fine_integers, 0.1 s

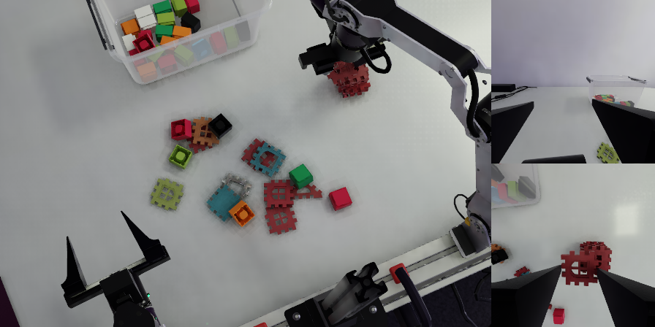R 358 -183 114, 3 1 -100, -9 -100 -2, 51. L 239 304 196, 100 5 -7, 5 -100 -2, 88. Camera -57 186 1381, 24 -11 -96, -41 -91 0
35762,-18300,11419,-31228,1453,-480,5148,23853,30442,19574,-22646,-363,-21120,8780

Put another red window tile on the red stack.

35692,-21017,10319,-31124,1887,-544,3404,23853,30443,19574,-22646,-363,-21120,8780
